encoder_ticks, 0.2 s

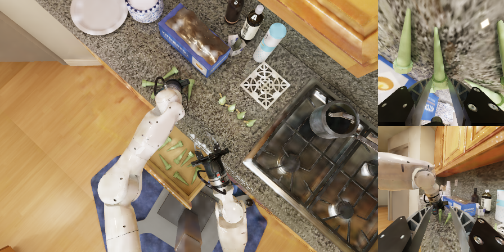R joints -78 -96 54 -96 2 10 15, 488 248 162, 60 79 14, 79 -61 4, 40. L joints 22 -45 -32 -52 58 -26 -60, 659 480 23, 49 32 -81, -75 63 -21, 30. Camera 397 250 952, 13 7 -99, 51 -86 0
1162,951,2664,958,2066,2166,2220,40,2293,1539,1681,1452,2710,1748,1360,30

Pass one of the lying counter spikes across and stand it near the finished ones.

1157,898,2644,983,2061,2195,2180,39,2293,1536,1682,1454,2711,1751,1359,0
